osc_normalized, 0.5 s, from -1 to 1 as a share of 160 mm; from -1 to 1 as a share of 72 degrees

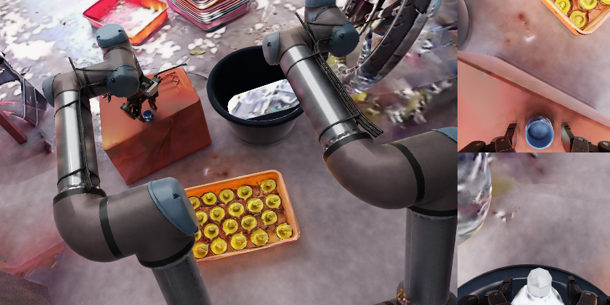R 710 -348 261, -3 -4 -100, -84 55 0, 66. L 749 203 251, 0 0 -100, -70 71 0, 55. Camera -6 0 1062, 55 -3 -84, -20 -98 -9

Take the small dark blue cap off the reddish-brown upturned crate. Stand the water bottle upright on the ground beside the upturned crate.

[0.000, 0.000, -0.006, 0.000, 0.000, 0.000, -0.51, 0.004, 0.002, -0.019, 0.000, 0.000, 0.000, -0.27]
